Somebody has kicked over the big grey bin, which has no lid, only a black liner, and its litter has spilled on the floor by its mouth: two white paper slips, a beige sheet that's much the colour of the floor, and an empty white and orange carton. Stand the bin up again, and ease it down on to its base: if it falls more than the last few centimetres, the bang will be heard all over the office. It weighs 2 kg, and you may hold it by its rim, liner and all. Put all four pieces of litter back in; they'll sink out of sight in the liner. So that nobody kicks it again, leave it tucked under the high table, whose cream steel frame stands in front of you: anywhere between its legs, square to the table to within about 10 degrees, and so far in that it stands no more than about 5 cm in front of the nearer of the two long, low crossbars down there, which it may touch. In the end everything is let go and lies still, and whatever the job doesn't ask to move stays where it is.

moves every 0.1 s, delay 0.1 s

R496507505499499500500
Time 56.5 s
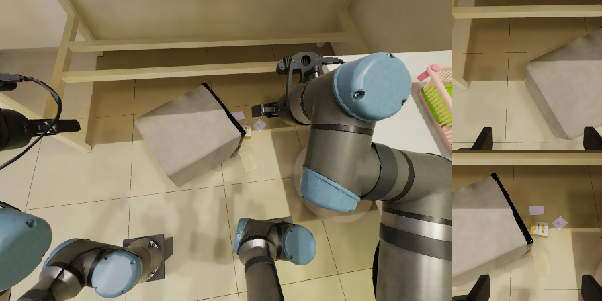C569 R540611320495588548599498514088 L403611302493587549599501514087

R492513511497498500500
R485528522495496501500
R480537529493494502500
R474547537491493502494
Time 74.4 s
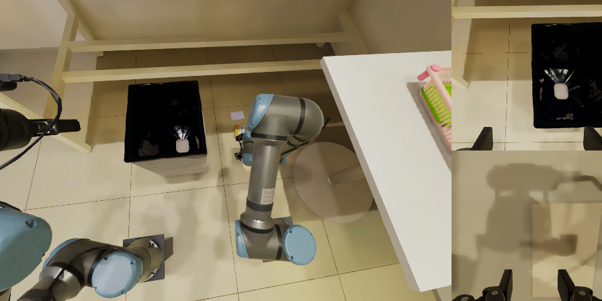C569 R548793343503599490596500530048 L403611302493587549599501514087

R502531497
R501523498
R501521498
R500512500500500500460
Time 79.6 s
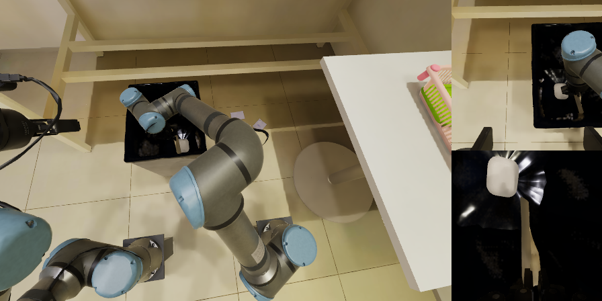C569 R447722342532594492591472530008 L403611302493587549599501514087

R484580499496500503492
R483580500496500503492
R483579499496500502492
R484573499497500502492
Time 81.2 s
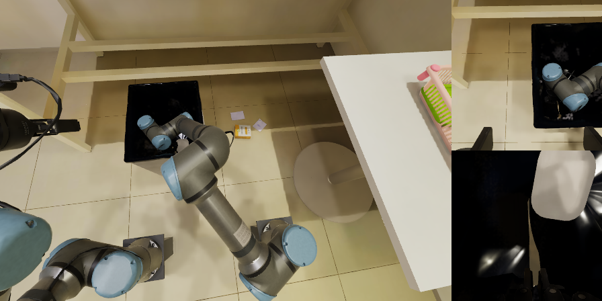C569 R436776342526595484593480532008 L403611302493587549599501514087

R500498499500500500526
R500497500500500500514
R501486504
R503478507501500499500
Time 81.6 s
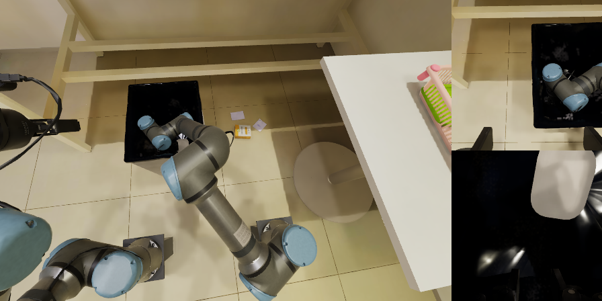C569 R436776341526595484593480532034 L403611302493587549599501514087

R508458514
R511447518501499497500
R514431524501499497500
R515426525502500496500
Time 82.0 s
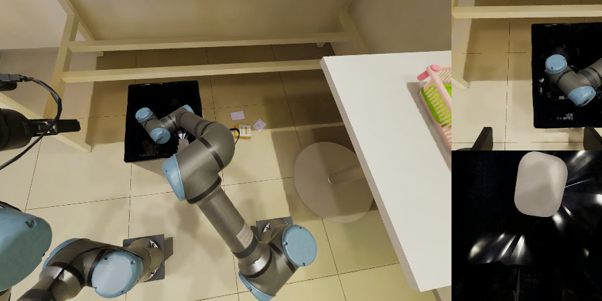C569 R440761346529595485592477532034 L403611302493587549599501514087

R517421527502500497506
R516421527502500497506
R518422528501500497507
R519423528502500497500
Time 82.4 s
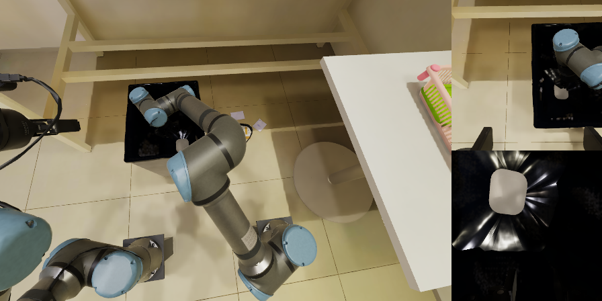C569 R446734355533593486591472532040 L403611302493587549599501514087

R523425528
R526426529
R533430531501501501500
R538432532502501503500
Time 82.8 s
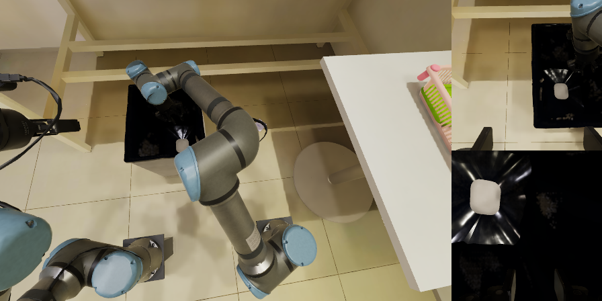C569 R454708366535593487590470531042 L403611302493587549599501514087

R547441533502501506500
R553448534502501508500
R562466534501502511500
R566478534501502513500
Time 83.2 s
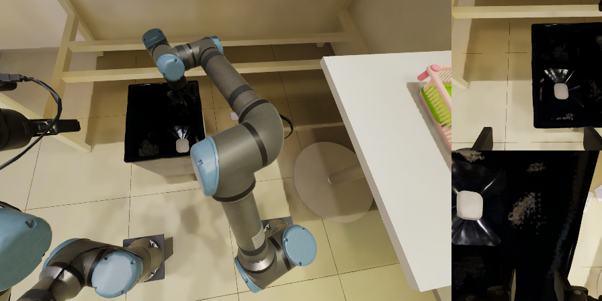C569 R472688378528595489593476529042 L403611302493587549599501514087

R568501535501502513500
R566515537502502512500
R559535537502502509500
R554542536503502507500
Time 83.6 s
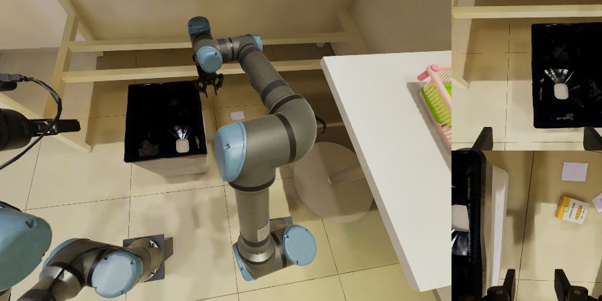C569 R496689392512599489596491526042 L403611302493587549599501514087

R547554534503501505500
R544559532502501504500
R539564530502501503500
R536565529
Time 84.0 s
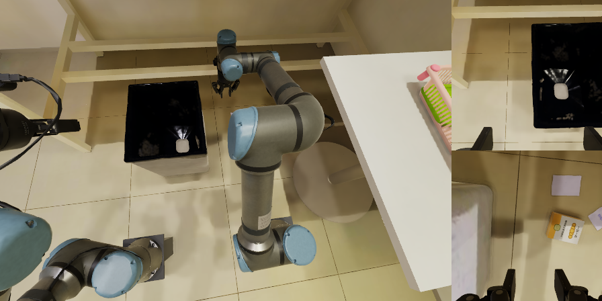C569 R513709404506600492597496524042 L403611302493587549599501514087

R534567529502501502500
R533568529
R534568529502501502500
R533568529502501501500
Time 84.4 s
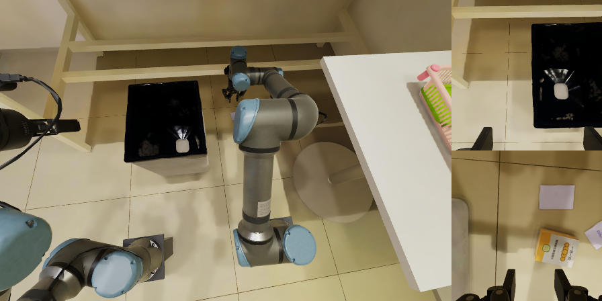C569 R526734415503600494597498522042 L403611302493587549599501514087

R533568529503501501500
R533568530502501501500
R533567529502501501500
R533568529502501501500
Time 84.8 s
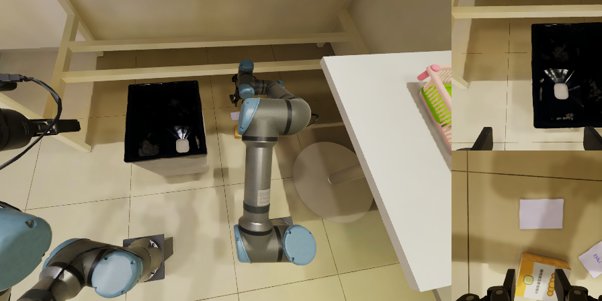C569 R538759426502600497598499521042 L403611302493587549599501514087

R530563526502501501500
R528558525502501501500
R521542518
R515531514
